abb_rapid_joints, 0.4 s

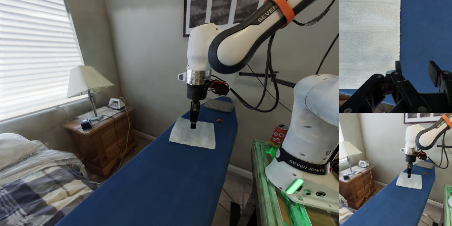R joints 5 -23 2 -157 2 135 -8, 373 49 115, 1 4 -100, -24 97 4, 43. Camera 250 505 388, 42 -80 -43, -89 -46 -1
MoveAbsJ [4.6,-23.0,2.2,-157.1,1.9,134.8,-8.0], vmax, fine, tool0;
g_MoveTo 43.4;

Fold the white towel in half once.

MoveAbsJ [2.9,-15.0,2.5,-158.8,-0.3,143.9,-7.1], vmax, fine, tool0;
g_MoveTo 43.5;
